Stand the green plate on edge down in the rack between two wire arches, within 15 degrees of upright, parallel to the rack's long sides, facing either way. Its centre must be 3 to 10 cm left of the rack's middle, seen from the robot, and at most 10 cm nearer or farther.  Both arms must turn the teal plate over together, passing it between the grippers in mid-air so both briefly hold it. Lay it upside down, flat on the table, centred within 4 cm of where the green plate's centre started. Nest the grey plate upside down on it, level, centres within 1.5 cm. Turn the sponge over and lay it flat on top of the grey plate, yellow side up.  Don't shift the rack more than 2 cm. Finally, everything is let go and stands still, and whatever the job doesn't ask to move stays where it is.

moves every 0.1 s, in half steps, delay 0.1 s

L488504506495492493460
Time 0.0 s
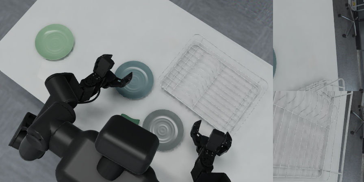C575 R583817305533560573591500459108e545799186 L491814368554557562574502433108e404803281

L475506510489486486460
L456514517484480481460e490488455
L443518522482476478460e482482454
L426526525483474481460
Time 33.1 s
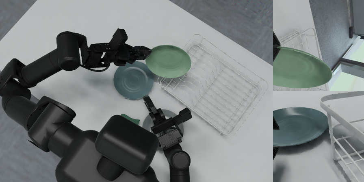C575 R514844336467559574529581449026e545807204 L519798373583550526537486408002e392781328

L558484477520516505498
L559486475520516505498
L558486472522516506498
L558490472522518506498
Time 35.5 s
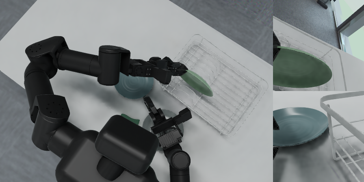C575 R514844336467559574529581449026e545807205 L552799356583553516483552416002e419771352

L500498504
L500498504
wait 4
R494514513 L495508497
R486528524 L488518492
R483534527 L490534489
R484530528 L494544488
R488524525e511504528 L495548491
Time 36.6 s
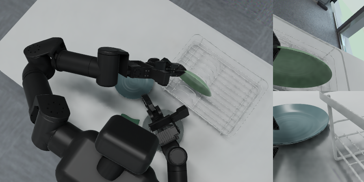C575 R512850340467558574529581449026e544808209 L551802356583552517484553417002e417772351

R490516522e517502524 L495546493
R494510513 L496530494
R495510506498498499488 L498526495
R496512505498500499488 L499522497
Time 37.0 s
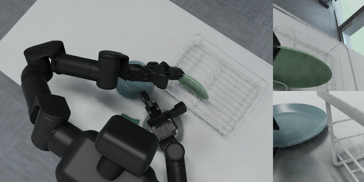C575 R510852345466558574529581450023e545809213 L551809355583553517484553417002e415774349

R496514505498500499491 L498526495
R497510501e517498506 L499516497
R501510498498500499485e522496504 L499512497
R500512496499498497486 L499512497
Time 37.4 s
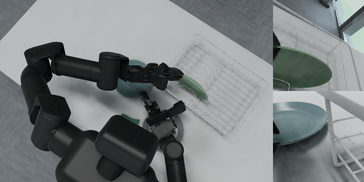C575 R510853346467558574528581449011e546809214 L550812355583553517483552416002e415775349

R500512496498498499492 L500516496
R501508498 L501516498496500500498
R501506498 L503514499495500502498
R502506496 L503510499
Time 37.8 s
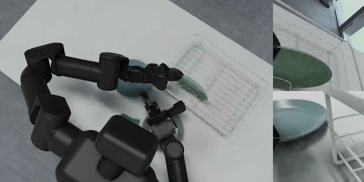C575 R510854345466558574529581449003e548809215 L550815355583553516483551416002e415775348

R500506496 L503504499
R500506496e512496499
R502506496e512496499 L502500496
R500506496 L502498496
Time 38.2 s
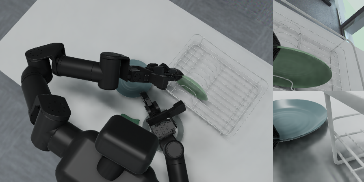C575 R510854346466558574529581449003e548808215 L550816356583554516483550415002e415776348

R502506496 L502498496
R502504496
R501504498
R499506497
R501504498
R497490501 L500500500500500500524
R494474504 L500500500500500500524
